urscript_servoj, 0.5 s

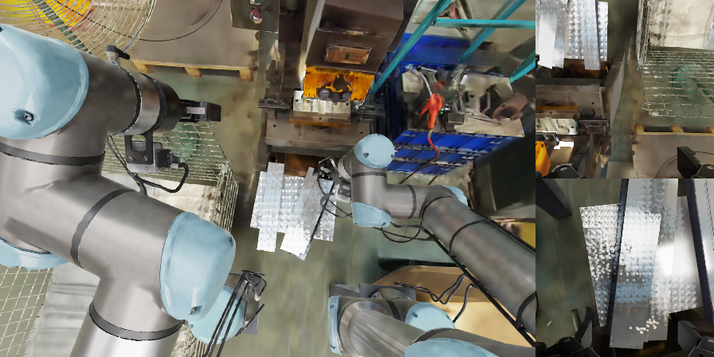R joints 91 -89 138 -144 -84 17, 382 -60 137, 9 11 -99, 25 96 13, 88. L joints 72 -127 111 -103 -83 -15, 370 285 529, 50 -2 -86, 2 100 -2, 87. Camera 109 100 931, 33 6 -94, 8 -100 -4
servoj([1.5952, -1.5541, 2.4108, -2.5173, -1.4641, 0.2892]) # right
rq_move(0) # right
servoj([1.2565, -2.2244, 1.9423, -1.8030, -1.4423, -0.2628]) # left
rq_move(1) # left

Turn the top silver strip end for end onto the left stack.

servoj([1.7737, -1.4100, 2.5123, -2.6974, -1.5217, 0.5046]) # right
